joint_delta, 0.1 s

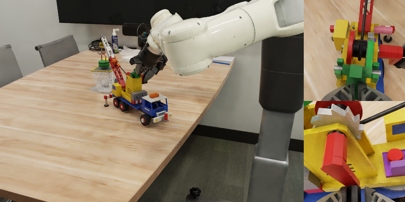R joints -29 -41 11 -84 70 29 23, 512 -81 121, 32 69 -64, 76 -59 -26, 12. L joints 20 -50 -8 -107 -107 39 48, 497 10 184, 55 -33 -76, -52 -85 -1, 3. Camera 47 1043 529, 33 -86 -38, -93 -36 -1

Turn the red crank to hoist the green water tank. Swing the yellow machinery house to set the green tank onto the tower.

R503492499513497498506488 L500500500500500500500499
